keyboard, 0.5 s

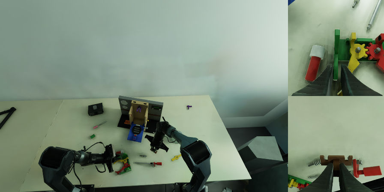R 74 868 286, -19 94 -28, 83 1 -55, 8. L -166 917 248, 67 71 23, 34 -2 -94, 14. Camera 936, 1 75 66, 100 -1 0

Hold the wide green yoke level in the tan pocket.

R> x8 L> x14
